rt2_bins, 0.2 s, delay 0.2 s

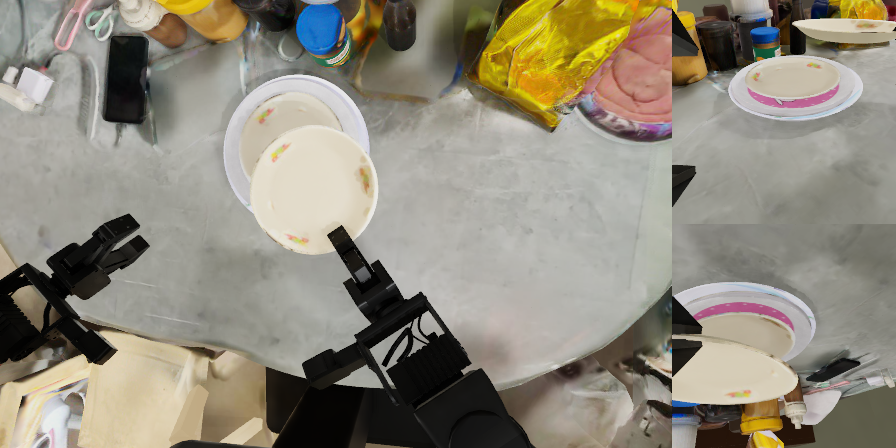R 261 -98 132, 67 55 -49, 50 15 85, 4. L 272 227 135, 58 -58 -58, -41 41 -82, 80. Camera 303 -205 712, -3 19 -98, -1 -98 -19

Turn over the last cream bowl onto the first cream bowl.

0 141 134 122 120 126 140 255 128 128 128 128 128 128 64
